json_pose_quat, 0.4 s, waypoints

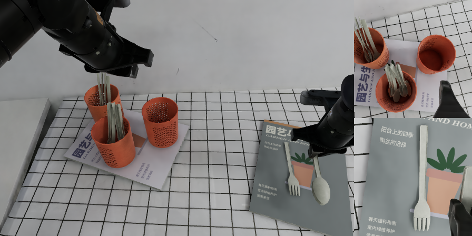R 331 -268 92, 17 -4 -98, -13 -99 2, 9. L 372 126 305, 54 -16 -83, -27 -96 1, 26. Camera 2 24 580, 67 3 -74, 0 -100 -4
{"right": {"position": [0.331, -0.268, 0.092], "rotation": [0.015, 0.994, -0.065, 0.086], "gripper": 0.009}, "left": {"position": [0.372, 0.126, 0.305], "rotation": [0.044, 0.947, -0.132, 0.291], "gripper": 0.026}}

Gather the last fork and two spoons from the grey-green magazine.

{"right": {"position": [0.355, -0.238, 0.044], "rotation": [0.001, 0.998, -0.068, 0.000], "gripper": 0.000}, "left": {"rotation": [0.043, 0.947, -0.132, 0.290], "gripper": 0.027}}
